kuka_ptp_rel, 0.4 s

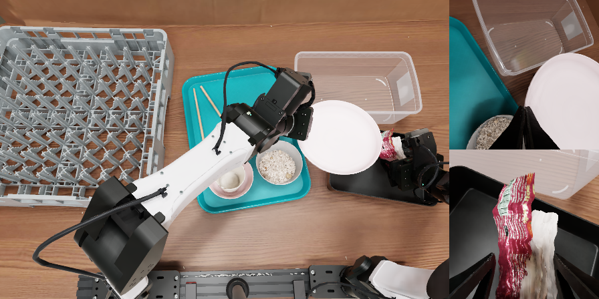R joints -41 87 38 -18 -32 -50, 284 -394 61, 62 13 -77, 25 -97 4, 61. L joints -45 109 86 -24 6 -28, 355 -135 172, 38 -56 -73, -43 -81 40, 4. Camera 71 36 790, 33 0 -95, -3 -100 -1

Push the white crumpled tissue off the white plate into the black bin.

R: PTP_REL {A1 0.28, A2 1.63, A3 -1.34, A4 3.03, A5 0.52, A6 0.40}
R: GRIP(58.2)
L: GRIP(0.0)
